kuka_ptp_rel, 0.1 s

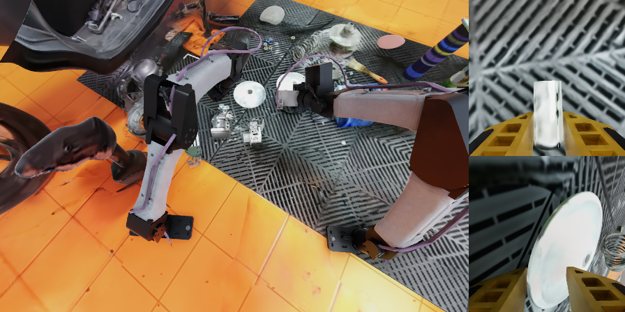R joints 21 125 77 2 9 -81, 518 -139 23, 69 11 -71, 70 11 70, 34. L joints -22 149 129 -62 -31 -73, 521 188 17, 31 43 -85, 80 -60 0, 24. Camera 75 64 554, 31 5 -95, 6 -100 -3

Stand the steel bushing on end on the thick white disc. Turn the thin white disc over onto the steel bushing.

R: PTP_REL {A1 0.05, A2 -0.19, A3 -0.36, A4 1.33, A5 0.16, A6 -0.09}
R: GRIP(33.7)
L: PTP_REL {A1 0.02, A2 -0.17, A3 -0.27, A4 0.08, A5 0.05, A6 0.02}
L: GRIP(0.0)
